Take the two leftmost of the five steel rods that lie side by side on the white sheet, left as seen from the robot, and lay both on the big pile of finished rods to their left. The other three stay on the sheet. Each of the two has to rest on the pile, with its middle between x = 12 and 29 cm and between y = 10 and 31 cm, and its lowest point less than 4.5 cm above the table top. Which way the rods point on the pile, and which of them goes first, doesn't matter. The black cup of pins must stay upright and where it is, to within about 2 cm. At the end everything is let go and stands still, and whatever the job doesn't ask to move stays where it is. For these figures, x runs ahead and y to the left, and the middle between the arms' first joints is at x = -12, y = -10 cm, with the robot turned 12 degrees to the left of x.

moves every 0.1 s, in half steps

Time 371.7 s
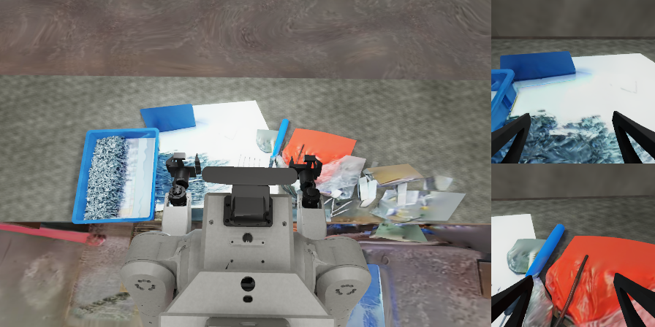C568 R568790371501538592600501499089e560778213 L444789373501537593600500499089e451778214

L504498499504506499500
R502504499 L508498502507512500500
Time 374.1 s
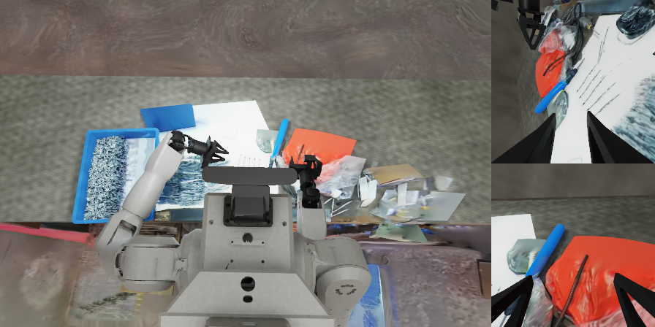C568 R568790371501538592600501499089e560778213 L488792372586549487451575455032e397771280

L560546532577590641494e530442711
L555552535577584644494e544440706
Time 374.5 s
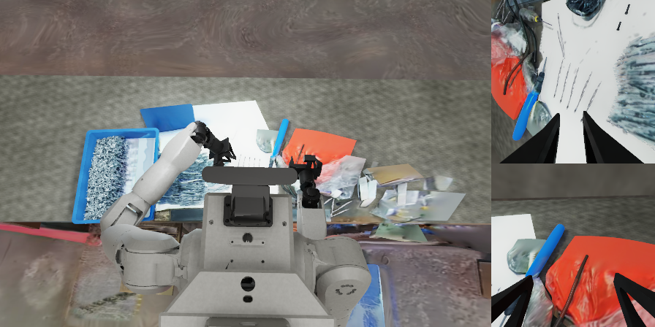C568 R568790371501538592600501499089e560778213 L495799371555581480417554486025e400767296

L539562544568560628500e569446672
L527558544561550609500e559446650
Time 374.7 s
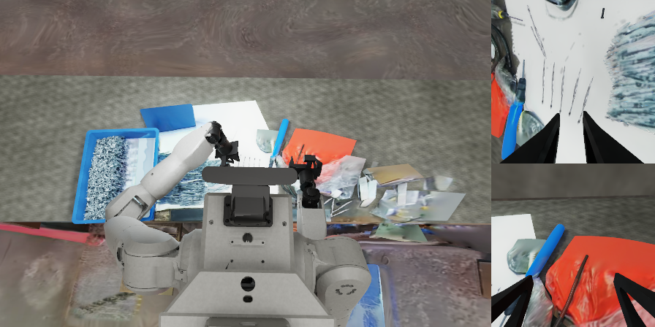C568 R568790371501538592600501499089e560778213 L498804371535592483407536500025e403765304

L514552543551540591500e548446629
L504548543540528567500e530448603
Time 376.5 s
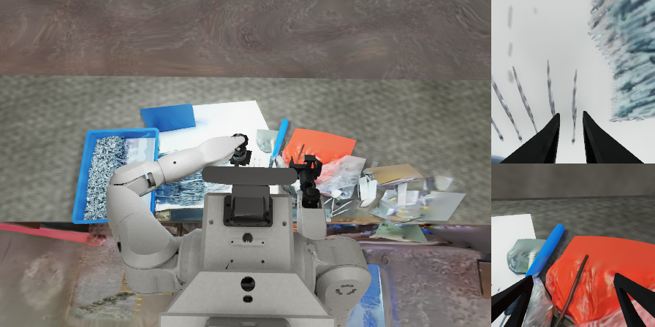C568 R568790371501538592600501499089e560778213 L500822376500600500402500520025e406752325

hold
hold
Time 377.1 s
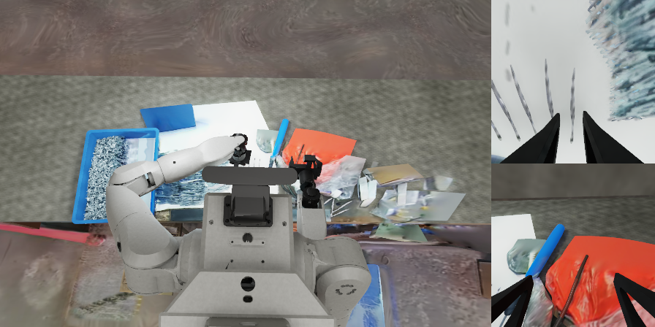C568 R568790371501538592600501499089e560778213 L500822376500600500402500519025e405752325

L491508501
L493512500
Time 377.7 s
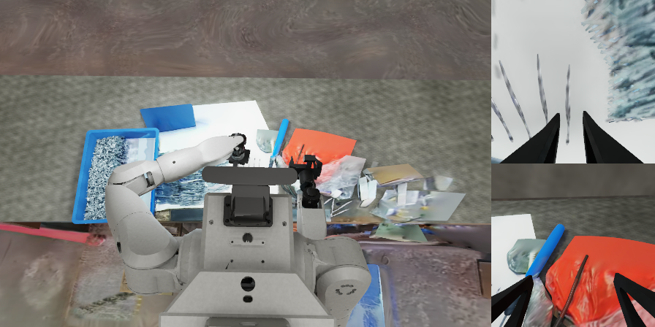C568 R568790371501538592600501499089e560778213 L499824378500600501402500519025e405751325

L500500500500500500500
hold
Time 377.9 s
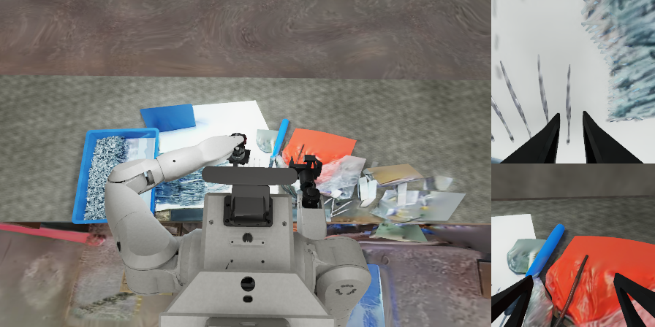C568 R568790371501538592600501499089e560778213 L499824378500600501402500519025e405750326

L499504498
hold
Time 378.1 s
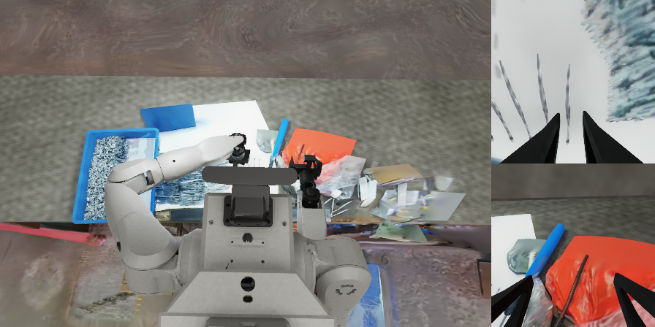C568 R568790371501538592600501499089e560778213 L499824378500600501402500519025e405750326

hold
L501508497
L501514497
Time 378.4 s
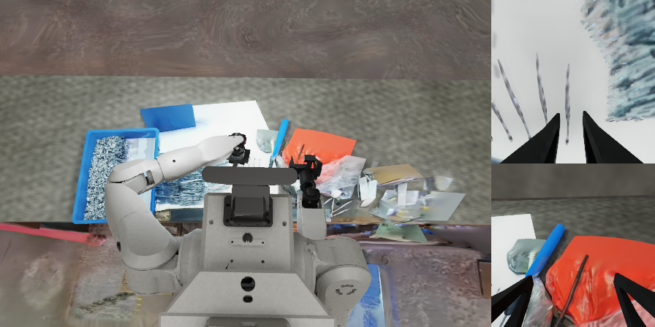C568 R568790371501538592600501499089e560778213 L499824378501600501402500519025e405750326

L499514496
L499510498
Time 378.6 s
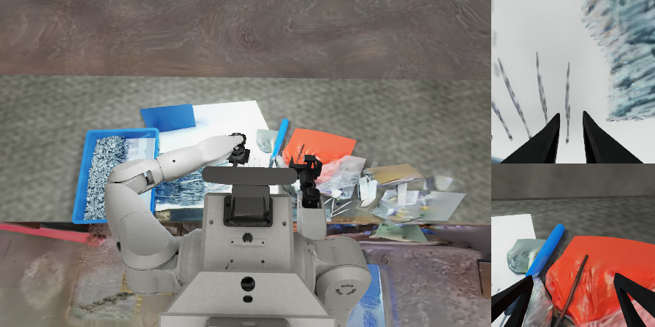C568 R568790371501538592600501499089e560778213 L499824378501600501402501519025e405750326

L498510497e499496503
L498510497
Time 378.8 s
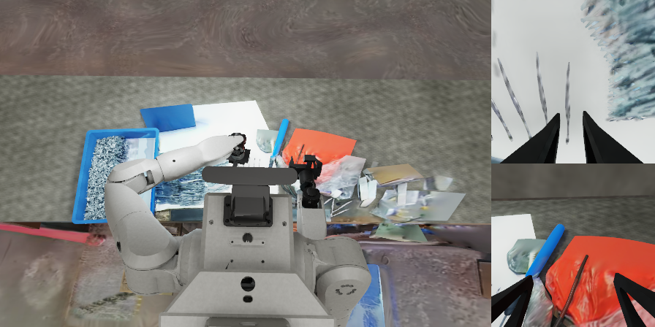C568 R568790371501538592600501499089e560778213 L499824378501600501402500519025e405750326

L499510498
L499510496
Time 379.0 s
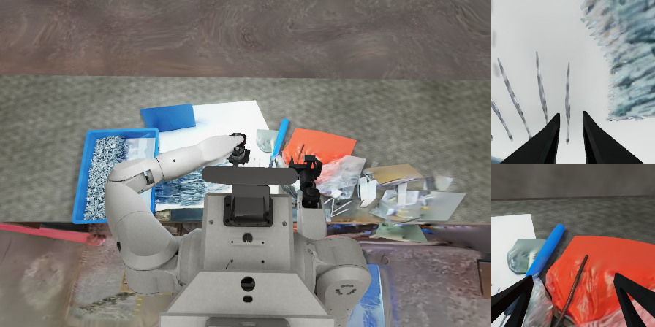C568 R568790371501538592600501499089e560778213 L499824378501600502402500519025e405750327

L499510496
L501510497
L501510497
L499510496
L498510497
L499510496
L501510497
L501510497
L501508497
L498506497
L499506496500500500475
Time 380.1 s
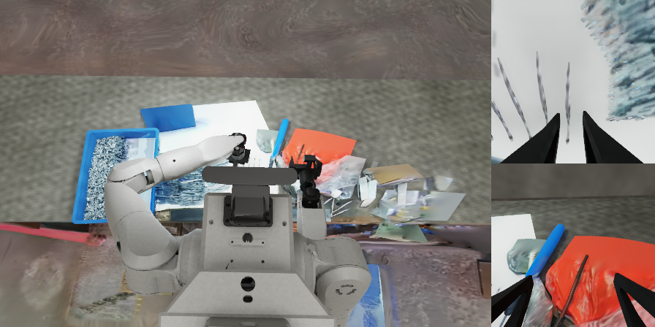C568 R568790371501538592600501499089e560778213 L499824378501600502402501519018e405750327

L501508497500500500475
L498508497498500501489
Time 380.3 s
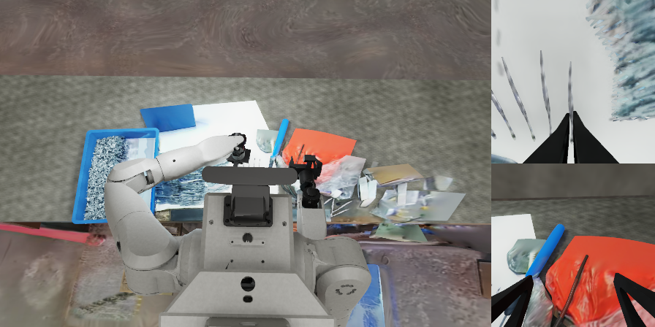C568 R568790371501538592600501499089e560778213 L500824378502600502402502519004e405750327

L495506496
L495506496
L495506496
L496498498
L496490498
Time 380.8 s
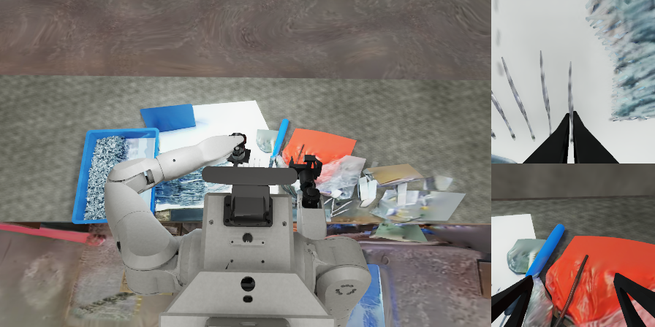C568 R568790371501538592600501499089e560778213 L499824378501600501402501519004e405750327

L496478498
L502464499e488478515
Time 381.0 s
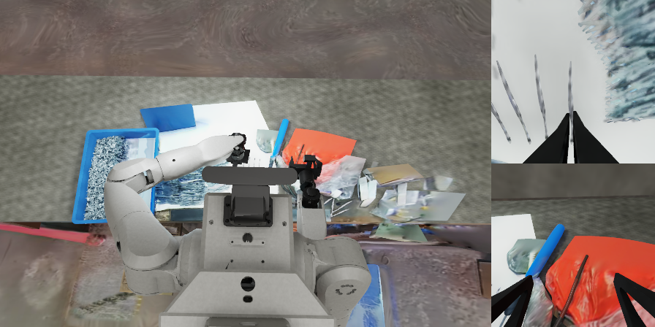C568 R568790371501538592600501499089e560778213 L498823377499600500402499518004e404749327

L503464501e488476515
L507458510
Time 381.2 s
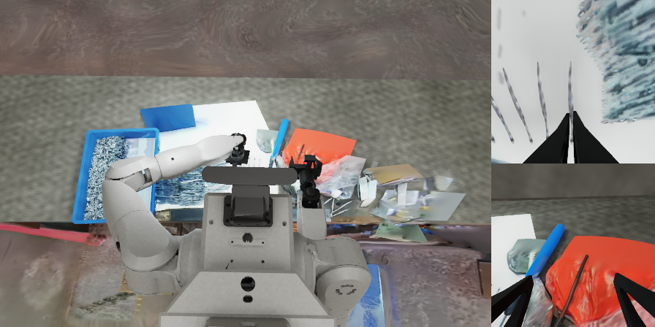C568 R568790371501538592600501499089e560778213 L498821376499600500402499519004e403747328

L507470510
L506482506
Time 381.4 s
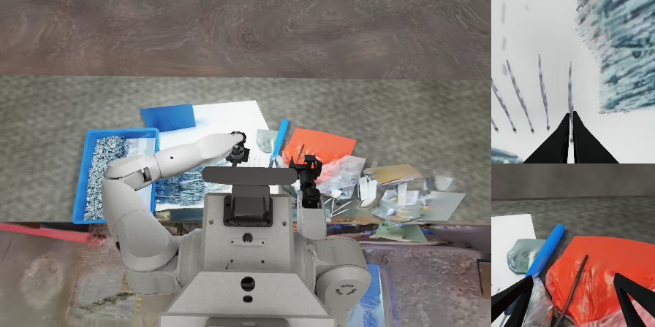C568 R568790371501538592600501499089e560778213 L498820377499600500402499519004e403746329

L507488503
L507488503
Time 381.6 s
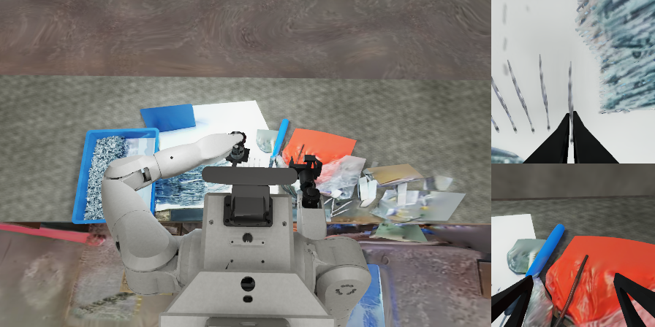C568 R568790371501538592600501499089e560778213 L498819377499600500402499519004e403746329

L507490503
L505492504
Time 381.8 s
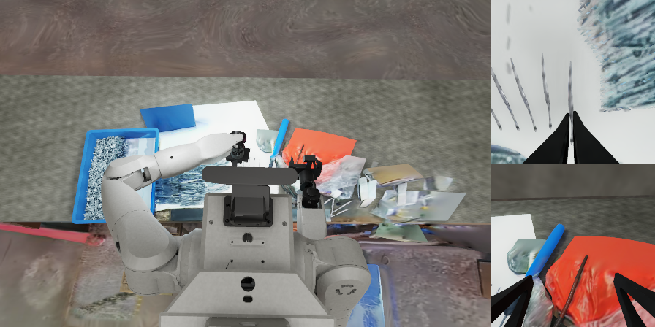C568 R568790371501538592600501499089e560778213 L498819377500600501402500519004e403746329

L502496503
hold
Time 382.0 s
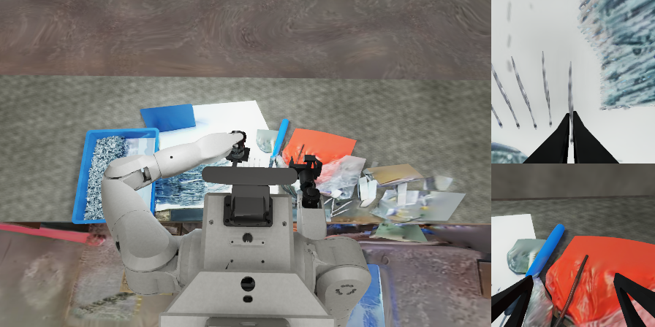C568 R568790371501538592600501499089e560778213 L498818378500600501402500519004e403746329

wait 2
L484494494
L466486489
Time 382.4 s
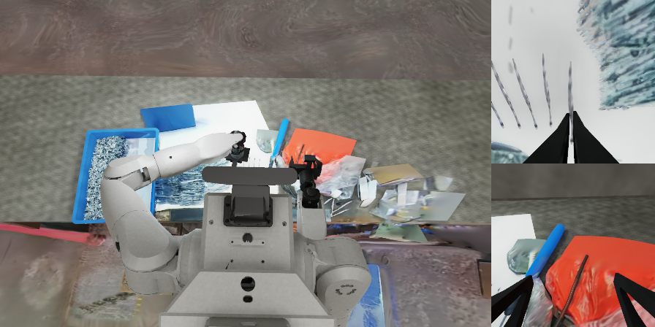C568 R568790371501538592600501499089e560778213 L497817377501600501402500519004e401745328

L430478482
L403474478
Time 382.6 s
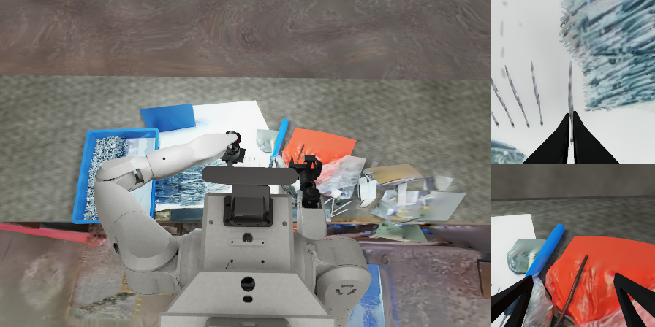C568 R568790371501538592600501499089e560778213 L491815375501600501402500519004e395743326

L375480471499496503496
L361488465
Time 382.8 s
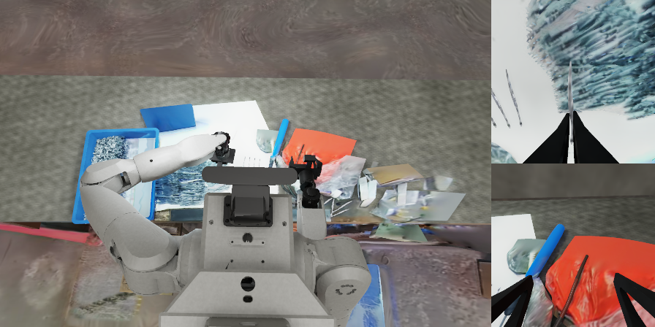C568 R568790371501538592600501499089e560778213 L480812373500600501402500518004e386739321

L354496461e391442424
L346502454e393436415
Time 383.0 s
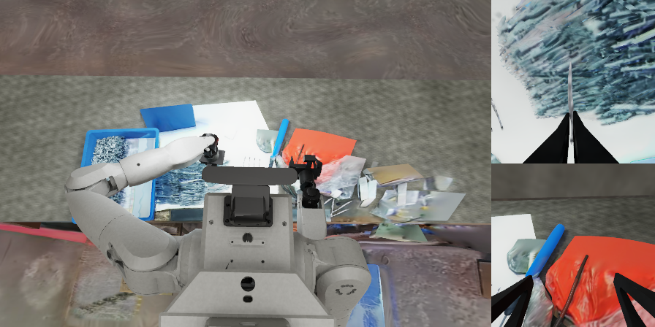C568 R568790371501538592600501499089e560778213 L469811370501600501401501517004e378734315

L349504457e402436414
L353506456e411436413
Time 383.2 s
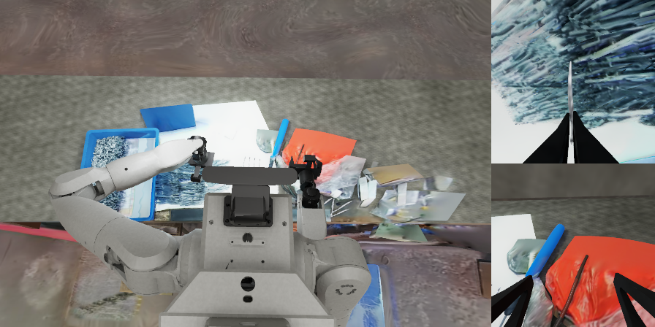C568 R568790371501538592600501499089e560778213 L458811368501600502401501517004e370729309

L374516459e431446426
L395522465e448458441
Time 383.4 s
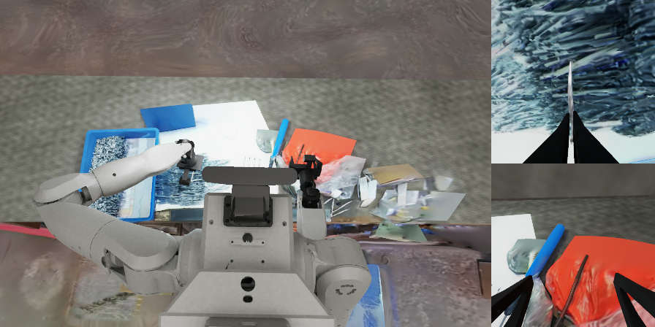C568 R568790371501538592600501499089e560778213 L446812364501600502401500517004e364724302

L437530477
L478532488
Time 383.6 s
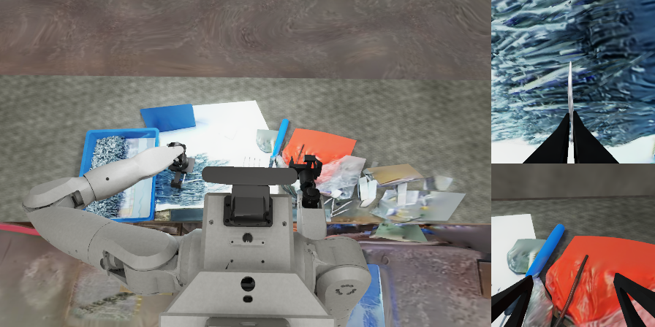C568 R568790371501538592600501499089e560778213 L440814363499600502401499516004e361722299

L504526492
L506518494
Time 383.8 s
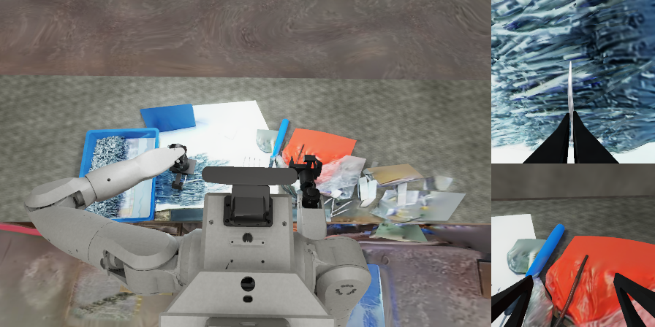C568 R568790371501538592600501499089e560778213 L441816362500600501401500517004e361723299

L502510496497500499522
L499508498498500501522
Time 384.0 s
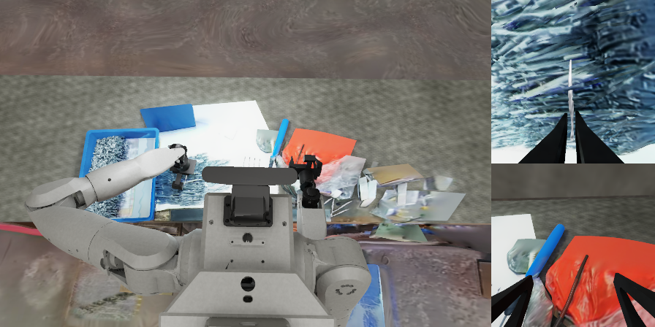C568 R568790371501538592600501499089e560778213 L441817362500600501401500517016e362723299

L499506498498500501517
L501506497
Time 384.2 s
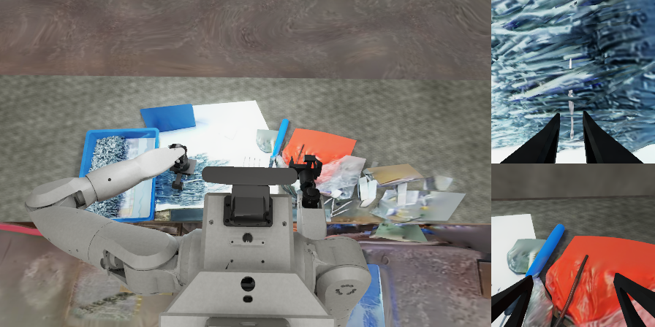C568 R568790371501538592600501499089e560778213 L441817362500600501401500516025e362723299

L503504498
L501504497
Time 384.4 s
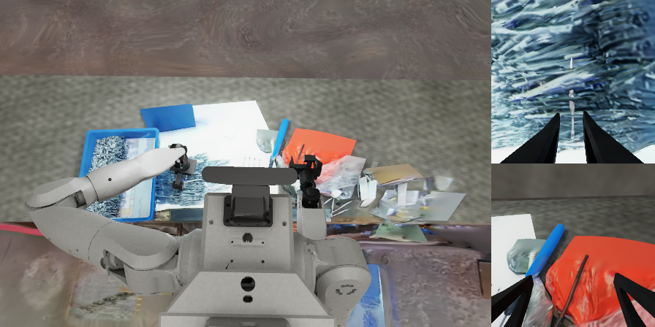C568 R568790371501538592600501499089e560778213 L441817362500600501401500516025e362724299

L501504497
hold
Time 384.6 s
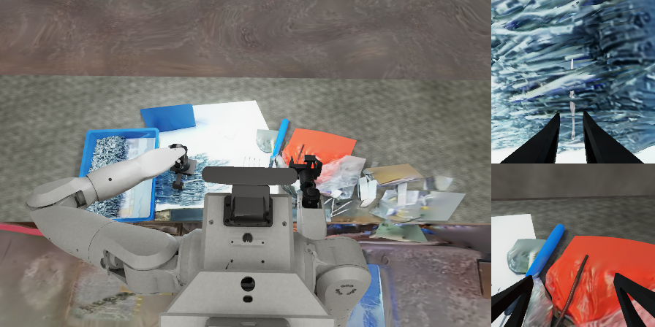C568 R568790371501538592600501499089e560778213 L441817362500600501401500517025e362724299

hold
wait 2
L503484501
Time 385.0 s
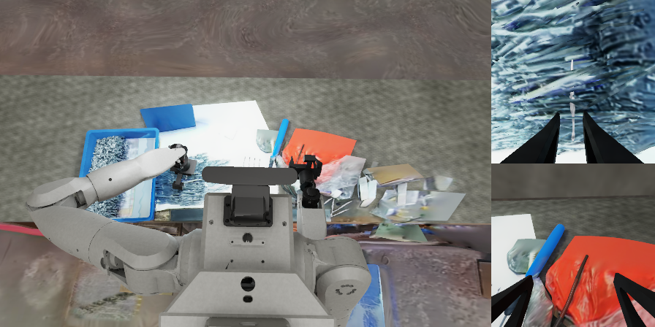C568 R568790371501538592600501499089e560778213 L441817362500600500401500516025e362724299

L507470500
L541466511
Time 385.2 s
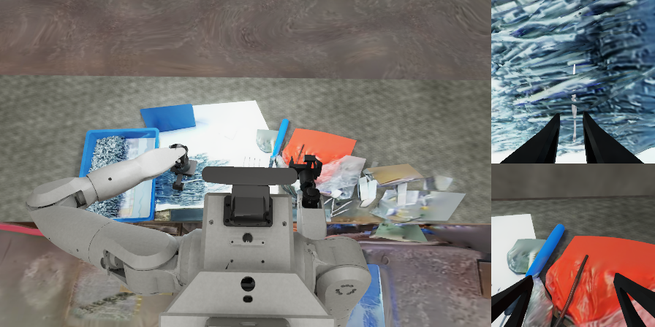C568 R568790371501538592600501499089e560778213 L442816361499600498401499516025e362724300

L575468519
L613480528
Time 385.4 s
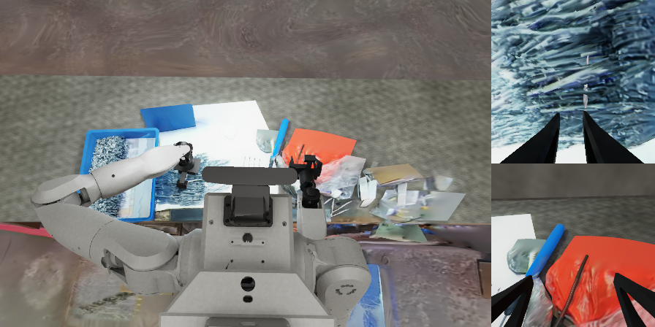C568 R568790371501538592600501499089e560778213 L449813362497600499401498516025e365726304

L638490526
L643496527
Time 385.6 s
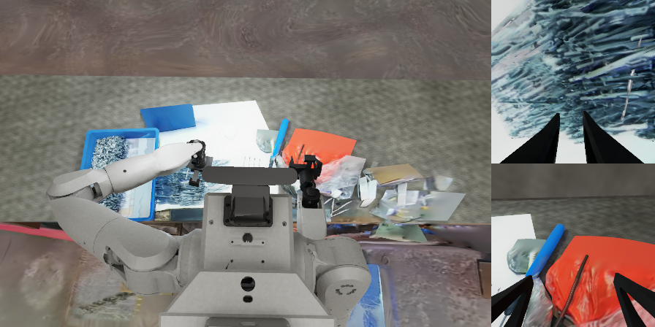C568 R568790371501538592600501499089e560778213 L462813364499600499401499517025e372731311

L638496530
L637496529
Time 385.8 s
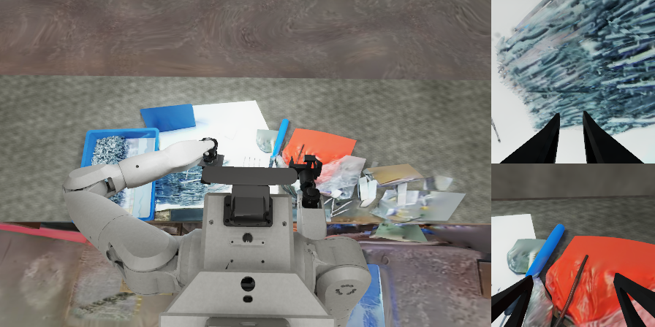C568 R568790371501538592600501499089e560778213 L473813367499600499401499517025e380736317

L640496527e601542572
L632496525e600538563
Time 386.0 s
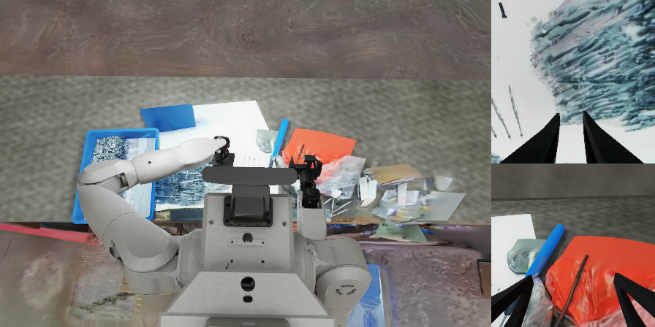C568 R568790371501538592600501499089e560778213 L485813369499600499401499517025e389740323

L624496523e597534555
L600504520
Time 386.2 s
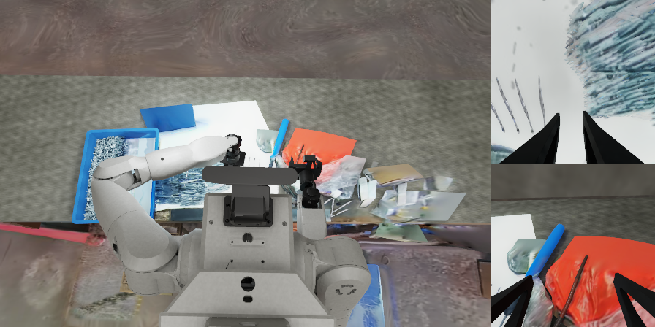C568 R568790371501538592600501499089e560778213 L496814370500600499401500517025e398743328

L578510515
L543520510
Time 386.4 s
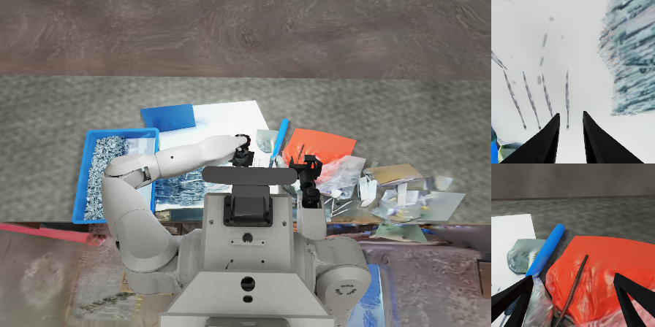C568 R568790371501538592600501499089e560778213 L503815371500600499402501518025e404745330

L516526509
L502522506
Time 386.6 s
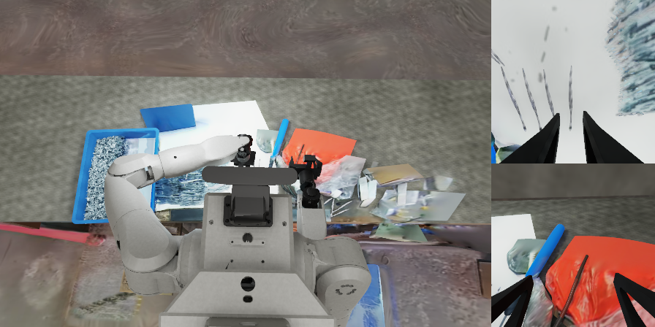C568 R568790371501538592600501499089e560778213 L504817372500600500402500517025e406746331

L498520501
L498518501
